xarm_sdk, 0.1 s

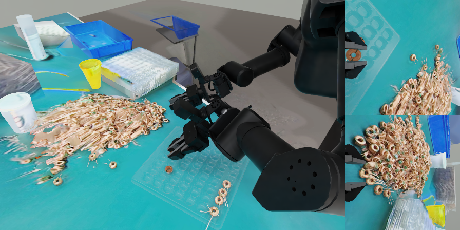R 426 -2 38, 81 39 -43, 43 -90 -2, 31. L 305 260 60, 61 31 -73, 49 -87 4, 20. Camera 110 691 590, 33 -71 -63, -91 -42 0
right.set_servo_cartesian([426.1, -1.8, 37.6, -177.2, -64.2, 22.9])
right.set_gripper_position(247)
left.set_servo_cartesian([305.1, 260.5, 59.7, 176.5, -43.1, 31.6])
left.set_gripper_position(159)

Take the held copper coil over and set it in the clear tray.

right.set_servo_cartesian([429.8, 0.4, 33.7, -180.5, -64.4, 25.5])
right.set_gripper_position(248)
left.set_servo_cartesian([304.0, 259.7, 51.9, 179.8, -44.9, 28.2])
left.set_gripper_position(61)
